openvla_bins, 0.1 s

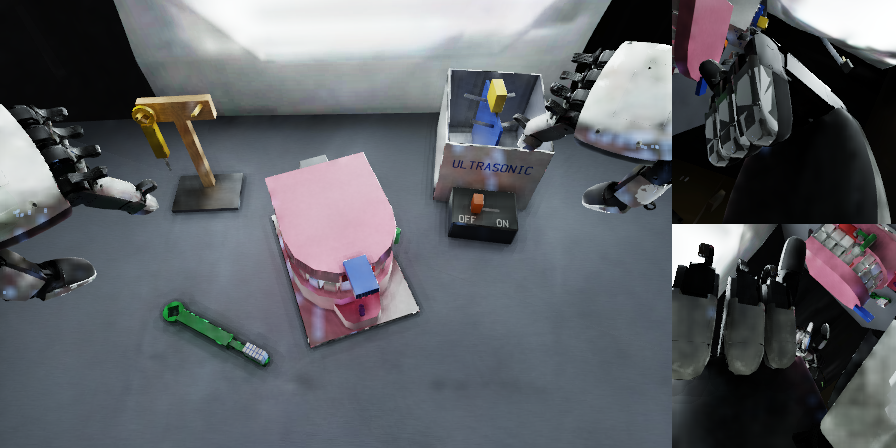R 243 -62 448, -38 48 79, 72 69 -8, 69, tips 37 118 71, 38 26 80, 25 72 4, 39 72 -9, 54 69 -26. L -207 9 383, 55 51 66, 72 -70 -6, 64, tips 26 -113 72, 30 -27 75, 17 -69 6, 32 -69 -7, 46 -70 -20. Camera 485, -5 -59 -81

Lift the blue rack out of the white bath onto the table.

126 121 131 138 132 117 130 128 126 128 128 130 128 128 128 128 128 128 128 128 128 128 126 126 124 134 129 139 154 128 129 128 128 127 128 128 128 128 128 128 128 128 128 128
